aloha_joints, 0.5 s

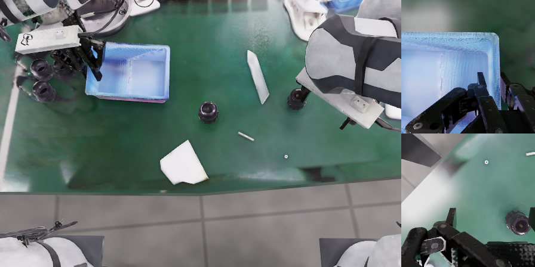R joints -3 -20 18 -161 20 133 35, 309 -223 133, -16 13 -98, 62 78 0, 88. L joints -13 23 13 -126 -22 124 15, 446 283 37, -37 -21 -90, -2 98 -22, 22. Camera 4 -6 863, 34 3 -94, 1 -100 -3
[-0.225, 0.402, 0.221, -2.200, -0.379, 2.164, 0.262, 0.25, -0.052, -0.341, 0.317, -2.815, 0.357, 2.322, 0.612, 1.00]

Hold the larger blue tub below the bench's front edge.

[-0.221, 0.395, 0.222, -2.201, -0.378, 2.159, 0.266, 0.00, -0.052, -0.341, 0.317, -2.815, 0.357, 2.322, 0.612, 1.00]
